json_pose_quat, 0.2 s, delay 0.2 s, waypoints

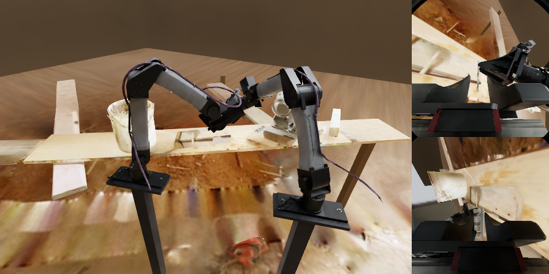R 352 67 114, 8 83 -55, 20 -55 -81, 27. L 302 67 128, 90 32 -30, 44 -68 58, 43. Camera -561 -95 586, 82 21 -53, 24 -97 0
{"right": {"position": [0.352, 0.067, 0.114], "rotation": [0.469, -0.877, -0.068, -0.082], "gripper": 0.027}, "left": {"position": [0.302, 0.067, 0.128], "rotation": [0.092, 0.706, 0.388, 0.586], "gripper": 0.043}}

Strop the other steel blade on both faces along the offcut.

{"right": {"rotation": [0.468, -0.877, -0.068, -0.080], "gripper": 0.000}, "left": {"position": [0.302, 0.064, 0.123], "rotation": [0.089, 0.710, 0.384, 0.583], "gripper": 0.044}}
